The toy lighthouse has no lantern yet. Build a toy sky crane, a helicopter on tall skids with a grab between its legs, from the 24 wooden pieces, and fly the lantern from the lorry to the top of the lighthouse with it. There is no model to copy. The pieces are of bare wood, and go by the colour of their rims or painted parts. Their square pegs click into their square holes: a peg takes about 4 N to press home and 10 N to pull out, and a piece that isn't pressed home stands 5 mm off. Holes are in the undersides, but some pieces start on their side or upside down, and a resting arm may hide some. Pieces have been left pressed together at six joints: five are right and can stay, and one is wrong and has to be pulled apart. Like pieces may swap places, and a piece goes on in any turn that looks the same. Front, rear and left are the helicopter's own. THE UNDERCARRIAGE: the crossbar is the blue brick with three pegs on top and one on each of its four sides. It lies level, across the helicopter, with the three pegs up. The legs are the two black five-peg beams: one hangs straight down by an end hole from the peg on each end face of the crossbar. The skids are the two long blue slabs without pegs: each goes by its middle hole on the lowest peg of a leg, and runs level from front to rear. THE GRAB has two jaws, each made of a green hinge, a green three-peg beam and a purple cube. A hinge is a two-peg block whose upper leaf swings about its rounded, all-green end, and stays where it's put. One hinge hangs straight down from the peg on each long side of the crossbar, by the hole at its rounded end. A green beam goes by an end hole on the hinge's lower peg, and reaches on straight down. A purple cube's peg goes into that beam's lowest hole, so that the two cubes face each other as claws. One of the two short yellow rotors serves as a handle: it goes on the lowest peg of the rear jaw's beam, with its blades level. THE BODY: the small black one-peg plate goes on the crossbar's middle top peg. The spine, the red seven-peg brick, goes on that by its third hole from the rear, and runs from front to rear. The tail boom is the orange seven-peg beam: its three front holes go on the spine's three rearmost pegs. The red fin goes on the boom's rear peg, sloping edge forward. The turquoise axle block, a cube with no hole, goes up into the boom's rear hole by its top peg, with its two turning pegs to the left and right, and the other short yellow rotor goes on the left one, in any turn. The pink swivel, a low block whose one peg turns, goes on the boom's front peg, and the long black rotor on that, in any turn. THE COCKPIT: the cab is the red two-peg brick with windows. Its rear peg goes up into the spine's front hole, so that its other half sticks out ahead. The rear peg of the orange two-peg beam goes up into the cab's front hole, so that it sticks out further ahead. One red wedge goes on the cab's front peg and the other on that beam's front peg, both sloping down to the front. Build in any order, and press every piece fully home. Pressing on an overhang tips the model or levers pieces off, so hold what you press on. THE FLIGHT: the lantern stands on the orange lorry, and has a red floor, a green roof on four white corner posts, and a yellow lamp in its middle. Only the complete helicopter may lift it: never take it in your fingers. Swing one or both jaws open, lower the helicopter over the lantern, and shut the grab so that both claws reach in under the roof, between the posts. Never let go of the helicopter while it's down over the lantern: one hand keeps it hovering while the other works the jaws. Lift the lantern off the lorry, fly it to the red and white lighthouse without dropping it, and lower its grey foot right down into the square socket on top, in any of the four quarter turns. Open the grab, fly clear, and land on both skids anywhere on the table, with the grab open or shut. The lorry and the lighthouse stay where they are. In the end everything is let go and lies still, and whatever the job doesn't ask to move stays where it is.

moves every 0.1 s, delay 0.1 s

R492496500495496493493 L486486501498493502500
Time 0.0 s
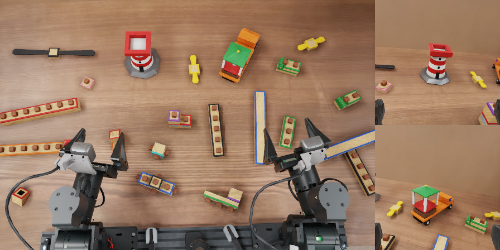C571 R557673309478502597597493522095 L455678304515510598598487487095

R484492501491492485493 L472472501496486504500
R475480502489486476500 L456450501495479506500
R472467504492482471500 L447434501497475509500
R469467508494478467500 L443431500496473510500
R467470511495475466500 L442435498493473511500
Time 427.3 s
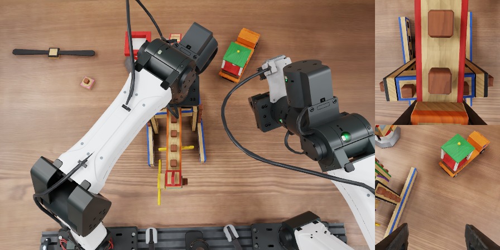C571 R540658319479578558594499535049 L497670324495598520600505500032

L496488500504499499490
L498490500503499499490
L500494501
L501498501
L501498501
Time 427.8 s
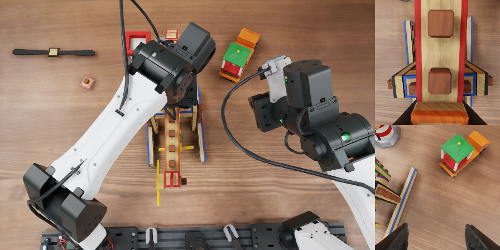C571 R540658319479578558594499535049 L496667324495597524600504502032

L501498501
L501498501
L501498501
L501498501
L501498501
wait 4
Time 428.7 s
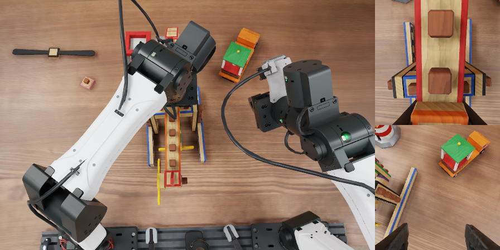C571 R540658319479578558594499535049 L496666324496597524600504502031

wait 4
L500506498499497500490
L499510497498494499490
L499511497497494500490
L499513497497496500490
L499513497498498501490
L499513497
L499512497
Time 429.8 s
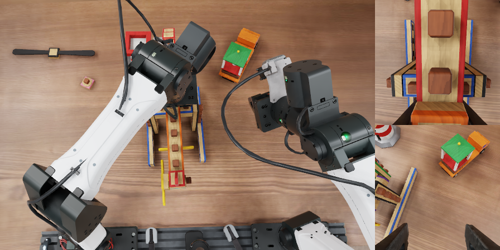C571 R540658319479578558594499535049 L496667324496597524600503507031

L499511497
L499512497
L499513497
L499508497
L499505498
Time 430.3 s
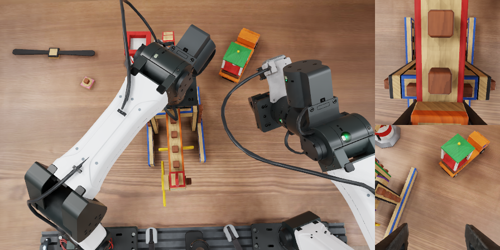C571 R540658319479578558594499535049 L496669324495597523600504507031

L499504498
L499504498
L499504498
L499503498
L500502498
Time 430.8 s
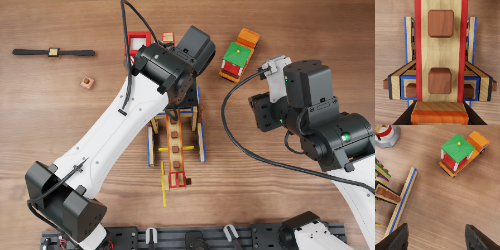C571 R540658319479578558594499535049 L496670324495597523600504507031

L500502498
L500502498
L500502499
hold
hold
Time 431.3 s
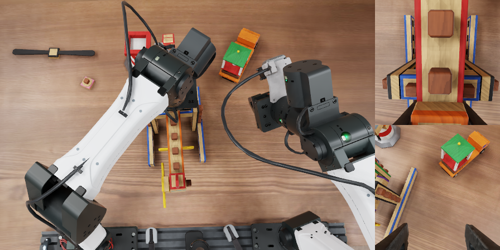C571 R540658319479578558594499535049 L496671323494597522600504507031

hold
L500510498497500500490
L500521496495500501490
L500531491491501503490
L499537486487501504490
L498534487487501504490
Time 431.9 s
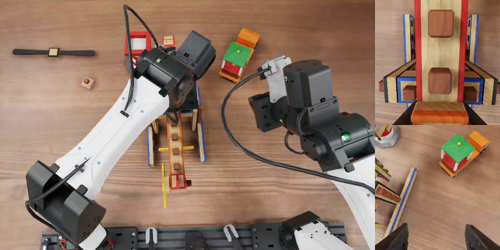C571 R540658319479578558594499535049 L496673323494597522600504507031

L498533488487500504490
L498533488487500505490
L498533488487501504490
L499520493492500503490
L500508497497500501490
L500502499499500500490
L500496500500500499490
L500496500
L501496500
L501497500
L501496500
L501496500
L501497500
L502497500
L502496500
L502496500
L502496501
L502497502
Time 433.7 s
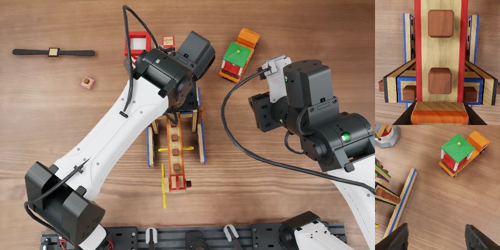C571 R540658319479578558594499535049 L496673323495597522600504507031

L501497502
L502497502
L501497502
L501497503
L500498502
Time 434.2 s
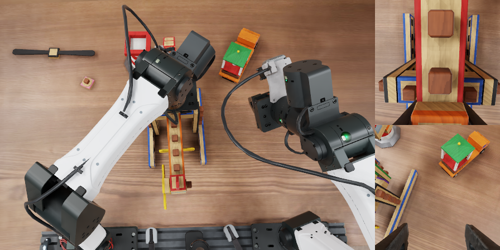C571 R540658319479578558594499535049 L496672323496598522600503507031

L500499502
hold
hold
L499500501501500501519
L499500501501500501519
L499500501501500501516
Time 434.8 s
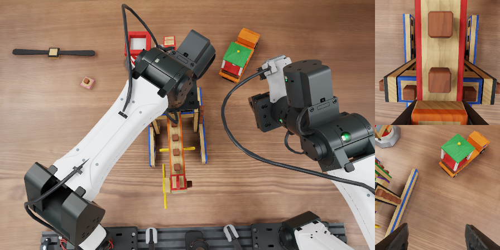C571 R540658319479578558594499535049 L497671323496597523600502507041

L497507497
L498508496
L498508496
L498500492496500502500
L499491489496500501500
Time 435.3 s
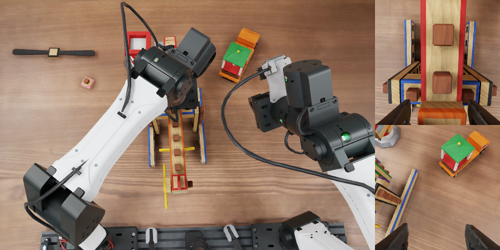C571 R540658319479578558594499535049 L496670324496597525600503507049

L500476488
L504464492500501499500
L494461496504501500512
L484466501506501501512
L463474510509502507506
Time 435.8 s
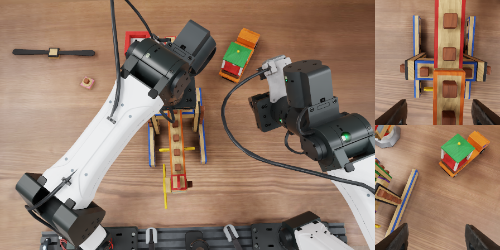C571 R540658319479578558594499535049 L495660320494597524600504507058

L446474518513503510500
L432481525514502515500
L429491527512500518500
L439513532506493516500
L448529536502485512500
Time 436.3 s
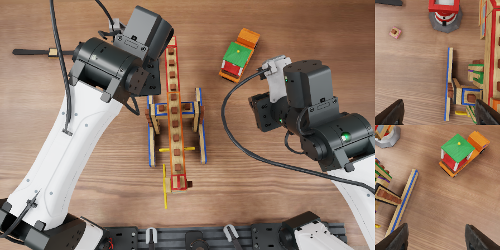C571 R540658319479578558594499535049 L474651328483590541598513512061

L457546539499477506500
L463559542498471501500
L464570539498466498500
L462573534499464496500
L459572528501462495500
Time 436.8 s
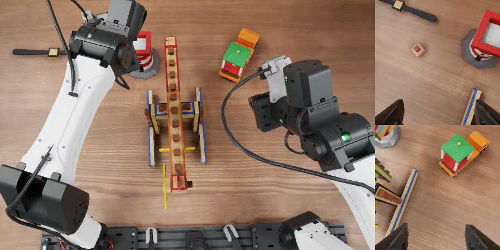C571 R540658319479578558594499535049 L457668347467587538589514544061

L456572523502462495500
L455573516502462495500
L455574511502463496500
L459568505501467496500
L462563500501470497500
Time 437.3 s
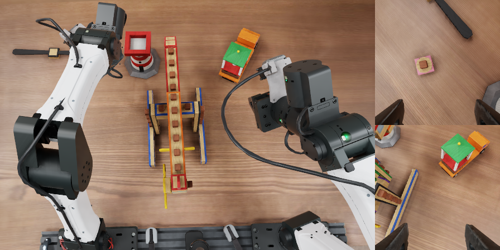C571 R540658319479578558594499535049 L440693358459587527560504580061

L475543496500480498500
L485528494498488500500
L493517495497494500500
L495515496497496501500
L495515496497497501500
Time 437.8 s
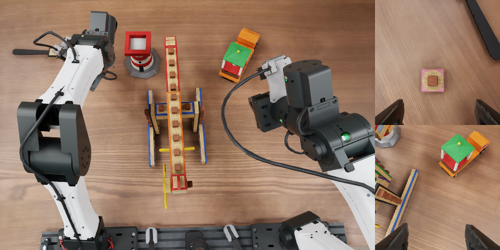C571 R540658319479578558594499535049 L433702359456588521543500590061

L495515496496498501500
L496513496496499501500
L497508497
L498503498
L498501498
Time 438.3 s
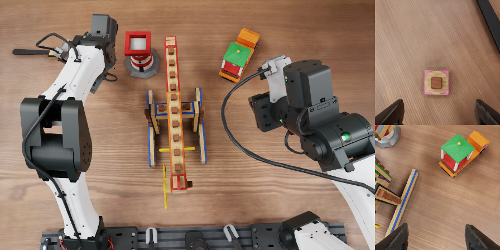C571 R540658319479578558594499535049 L432706358455588518541503591061

L499501498
hold
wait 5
L497510501
L494520502500501499500
L490525504
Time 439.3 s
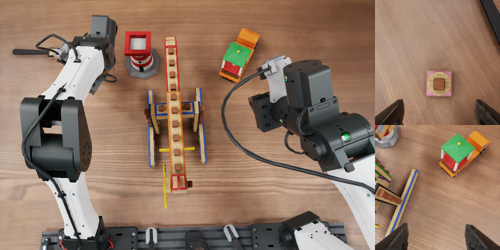C571 R540658319479578558594499535049 L431707358455588518541502591061

L489525504
L492520505
L495517506500503499500
L497514505500503499500
L497512504499503499500
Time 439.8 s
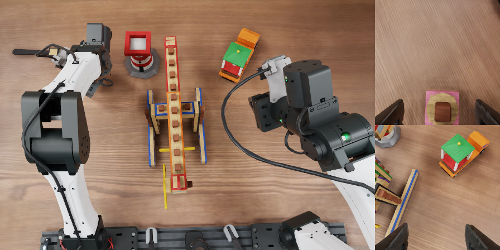C571 R540658319479578558594499535049 L426716359454587517540502592061

L498509503499503499500
L500506504
L501504504
L502503504
L502502503
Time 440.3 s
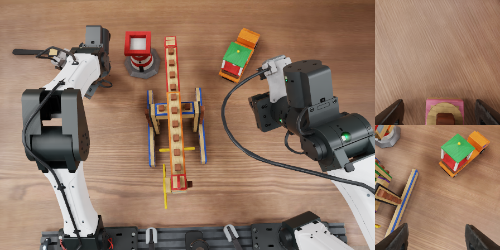C571 R540658319479578558594499535049 L425718359454587517540504591061

L502502503
L502502503
L502502502
L502502501500501498460
L502501501500500499460
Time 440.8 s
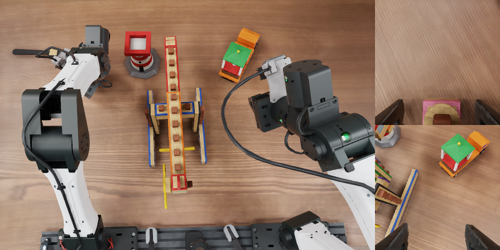C571 R540658319479579558594499535049 L425718360455587518542503591050

L501501501500500499461
L500500501500500500470
L500500501500500500471
L500500501500500500471
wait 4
R487502507497491501500 L503490500
R474504514494482502500 L505481500500501500490
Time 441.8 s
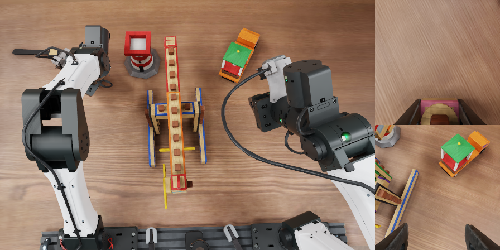C571 R540658319478579558594500535049 L426719360456588518542503591030

R460506523492472505500 L511465503501503500490
R453507525492466508500 L516449507503505500490
R449506525494462512500 L528433512506510500490
R448505524496460515500 L540420514508514499490
R453503521498463517500 L554416511510519499490
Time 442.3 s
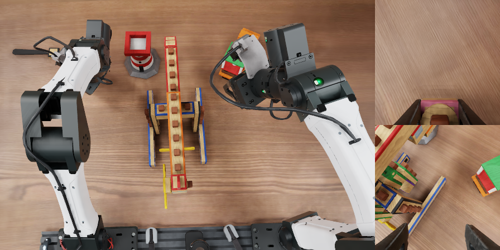C571 R525663330457582537577512563049 L429712358457589512546510588030

R459502518500466519500 L560420507510521498490
R473498509501476514500 L563428498508523498490
R484494501502485510500 L563433493507524498490
R492491498503491506500 L562434486506525498490
R496492499502495504500 L562433481507526498490
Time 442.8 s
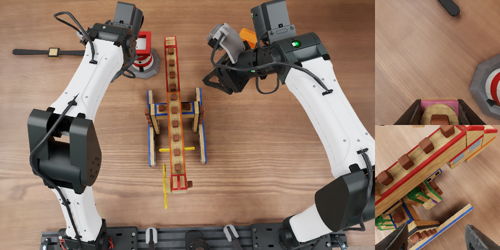C571 R514665335436575518551524583049 L453690357464590526569508572030

R498494500501497503500 L560432476507526498490
R499496500500498502500 L558432471507526497490
R499498501 L555434466507526497490
L552435462507526497490
L548437457507527497490
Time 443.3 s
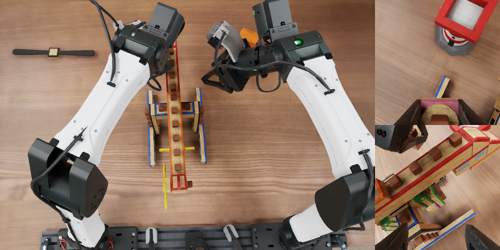C571 R513663335433573517547524585049 L478673345475590536590507543030

L544438454507527496490
L535449455506524496490
L528458459506521496490
L516477471505515497490
L508494479504509498490
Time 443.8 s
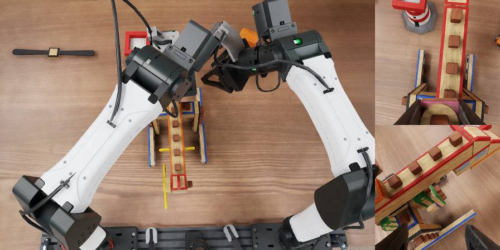C571 R513663335433573516547524585049 L494658329490589544599504513030

L502500486503505498490
L500497490502503499490
L500490492503502498490
L500487492503502497490
L500487492503502497490
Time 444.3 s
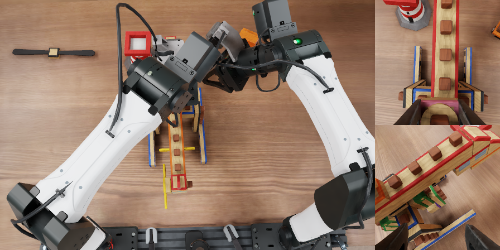C571 R513663335433573516547524585049 L495660326492589545600505508030

L500487492503502497490
L500489494503501498490
L501495496
L500500499
L500502500
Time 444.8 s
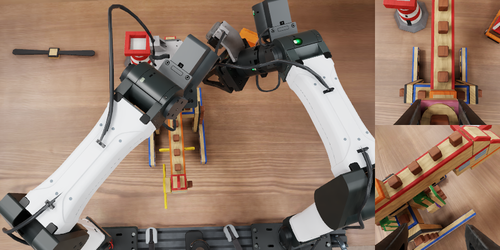C571 R513663335433573516547524585049 L496656324495588547600502507030

hold
hold
L502505502
L505509503499500501490
L504510502
L502510502
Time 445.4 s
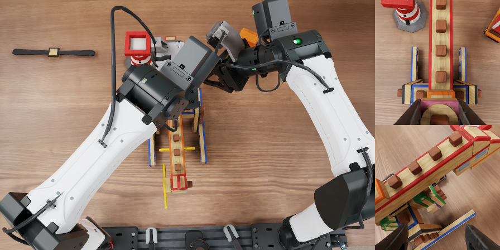C571 R513663335433573516547524585049 L496657324495588548600502506030

L501510502
L501508502
L501506502
L501506502
L501508502
L501509502
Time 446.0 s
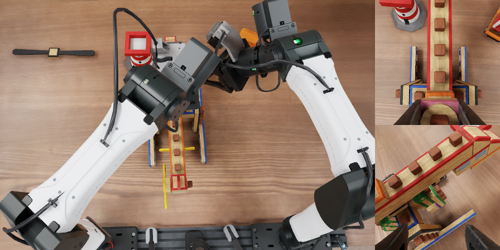C571 R513663335433573516547524585049 L497658324495588547600502506030

L500508501
L500506501
L500504501
L501503502
L500503502
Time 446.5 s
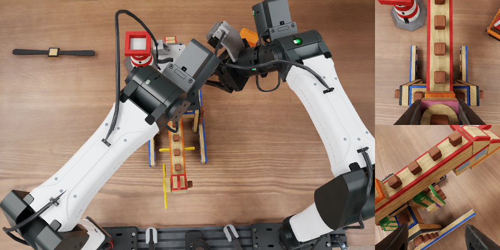C571 R513664335434573516547524585049 L497660324495588547600503506030

L501503502
L500503501
L500502501
hold
hold
hold
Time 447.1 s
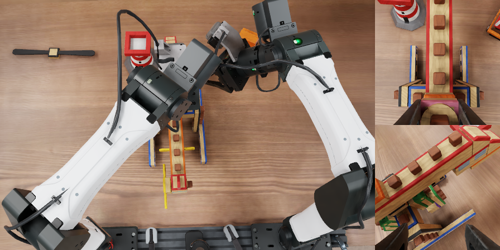C571 R513664335434573516547524585049 L497660325494588547600503506030

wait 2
L500511498497501501490
L501523496494501502490
L501534491490502503490
L501544486485502504490
L500540485485503504490
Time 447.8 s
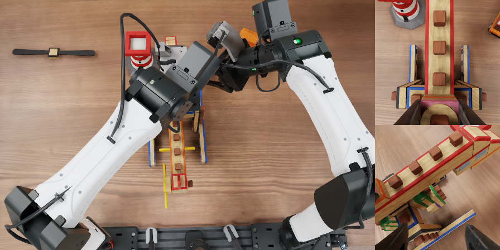C571 R513664335434573516547524585049 L497663325494588546600503506030

L501539486485503505490
L501537487486503504490
L501537487486503504490
L501522493492502503490
L500506498497501501490
L499501499499501501490
L499494501501500500490
L500494501
L500495501
L500495501
L500495501
L499495501
L499494501
L500495501
L500495501
L500495500
L500495501
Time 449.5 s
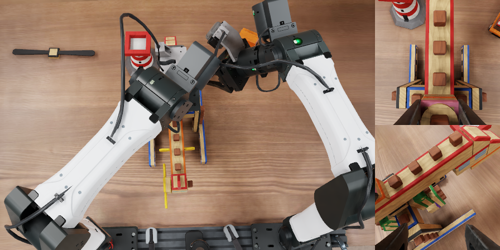C571 R513664335434573516547524585049 L497663325494589546600503507030

L500495501
L500495501
L500495500
L500495500
L500495501
L500495501
L500496501
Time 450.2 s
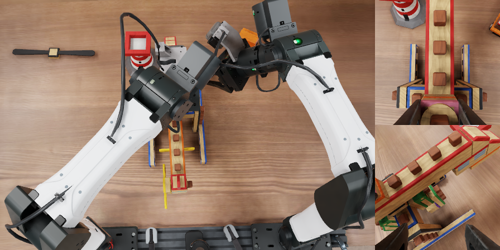C571 R513664335434573516547524585049 L497663325494589546600504507031

L500496501
L500496501502501499520
L501496501501501499520
L500496500501501499516
L500503498
L500507497
